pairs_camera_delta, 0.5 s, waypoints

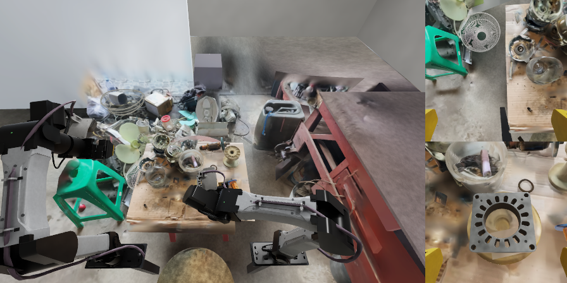R -21 180 729, -17 -14 98, 98 -15 15, 94. L -408 32 637, 0 18 98, 100 1 0, 94. Camera 829, 1 -63 -78

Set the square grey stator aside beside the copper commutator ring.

R: position x=-8 y=-7 z=+58 rotation rx=+0.1 ry=+2.1 rz=-1.5
